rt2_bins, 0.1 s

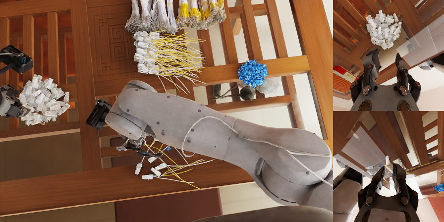R 413 80 44, 0 0 -100, 83 -55 0, 22. L 504 365 133, 16 -14 -98, -65 -76 0, 40. Camera 193 41 979, 29 -3 -96, -12 -99 0

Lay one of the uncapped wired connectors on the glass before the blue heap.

0 129 129 128 127 127 128 208 128 128 128 128 128 128 170
